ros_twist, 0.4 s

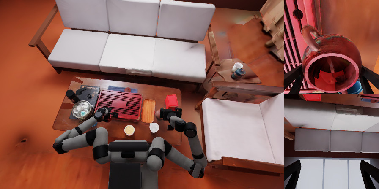R 278 -251 455, 79 -1 -61, 0 100 -2, 89. L 339 233 121, 1 2 -100, -98 18 0, 80. Camera -110 -49 1374, 47 -2 -88, 0 -100 2

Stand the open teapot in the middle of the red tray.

right_twist: {linear: {x: 0.000, y: 0.000, z: 0.000}, angular: {x: 0.00, y: 0.00, z: 0.00}}
right_gripper: {position: 0.089}
left_twist: {linear: {x: 0.225, y: -0.104, z: -0.003}, angular: {x: 0.00, y: 0.03, z: 0.01}}
left_gripper: {position: 0.064}
